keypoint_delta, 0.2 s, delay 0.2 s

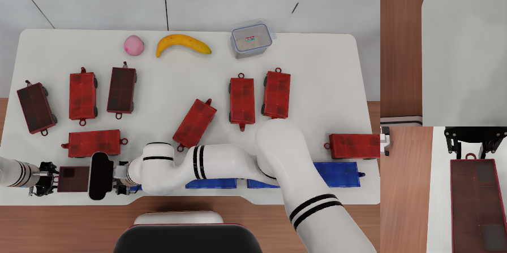R -178 793 54, -43 90 -2, -3 1 100, 34. L -366 814 53, 0 100 0, 1 0 100, 35. Camera 858, 3 97 26, 100 -3 0

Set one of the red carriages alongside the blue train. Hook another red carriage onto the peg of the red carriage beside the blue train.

R558457522502503500527512506 L515446506494500505500500496
